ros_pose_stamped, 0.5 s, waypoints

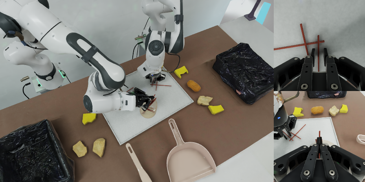R 528 43 133, 2 86 -52, 100 -2 -1, 2. L 376 152 18, -13 12 -98, -67 -74 0, 21. Camera 906 -237 961, -46 24 -85, 46 89 0
right_pose: {position: {x: 0.5282, y: 0.0427, z: 0.1328}, orientation: {x: -0.624, y: -0.607, z: -0.350, w: 0.346}}
right_gripper: {position: 0.0018}
left_pose: {position: {x: 0.3759, y: 0.1519, z: 0.0178}, orientation: {x: -0.929, y: 0.359, z: 0.083, w: 0.031}}
left_gripper: {position: 0.0210}

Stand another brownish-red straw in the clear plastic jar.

right_pose: {position: {x: 0.5279, y: 0.0435, z: 0.1336}, orientation: {x: -0.623, y: -0.609, z: -0.349, w: 0.345}}
right_gripper: {position: 0.0272}
left_pose: {position: {x: 0.3759, y: 0.1519, z: 0.0158}, orientation: {x: -0.929, y: 0.360, z: 0.084, w: 0.033}}
left_gripper: {position: 0.0000}
